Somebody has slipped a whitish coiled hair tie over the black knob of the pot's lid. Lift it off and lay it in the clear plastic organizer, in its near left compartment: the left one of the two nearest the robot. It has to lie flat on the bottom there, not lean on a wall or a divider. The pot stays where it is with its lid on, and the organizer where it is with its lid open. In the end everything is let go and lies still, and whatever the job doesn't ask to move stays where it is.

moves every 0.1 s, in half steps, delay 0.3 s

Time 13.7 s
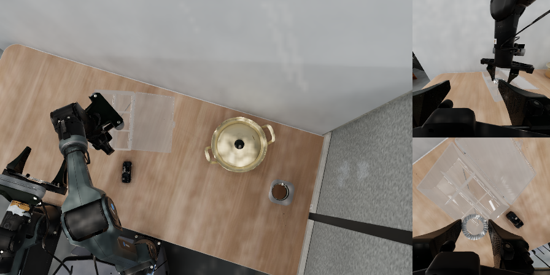C582 R423765293504600502567499425053 L394744276527520594596504472100

R494512499
R498514500496500503500
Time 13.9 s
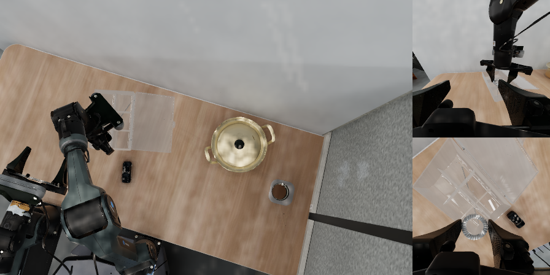C582 R422766293504600500566498425053 L394744276527520594596504472100

R498510500
R500508498
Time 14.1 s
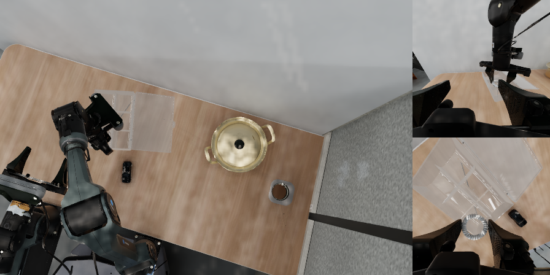C582 R421768293503600499566497425053 L394744276527520594596504472100

R500504498
R502504498
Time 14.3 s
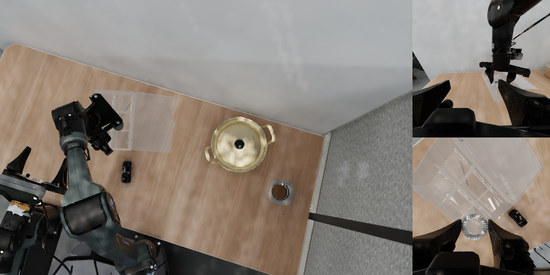C582 R421768293503600498566497425053 L394744276527520594596504472100

R502504498
R502504498
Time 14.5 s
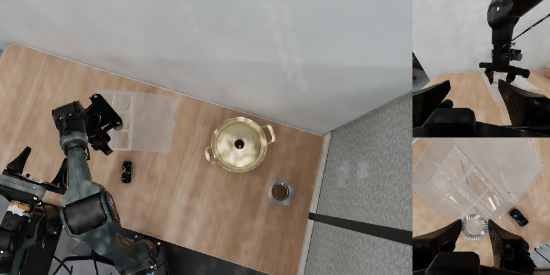C582 R420769292502600498566497425053 L394744276527520594596504472100

R502504500
R502502500
hold
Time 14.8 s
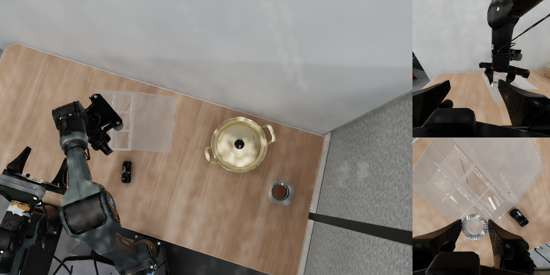C582 R420769292502600498566497425053 L394744276527520594596504472100

hold
hold
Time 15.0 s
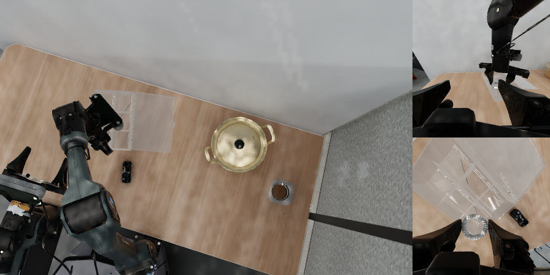C582 R420769292502600497566497425053 L394744276527520594596504472100

R502502500
R502506498
R501514496
R501520494
R501516496
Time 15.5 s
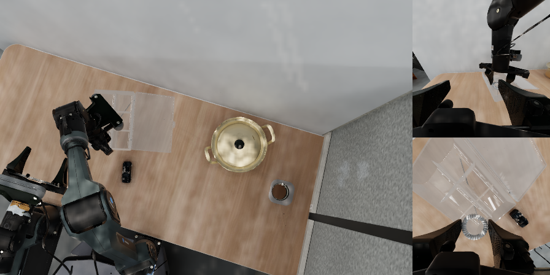C582 R420769292502600497566496425053 L394744276527520594596504472100

R501516496
R500518498
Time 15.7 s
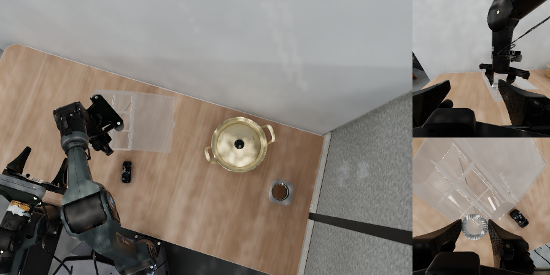C582 R421770292502600497566496425053 L394744276527520594596504472100

R500520498
R500516498
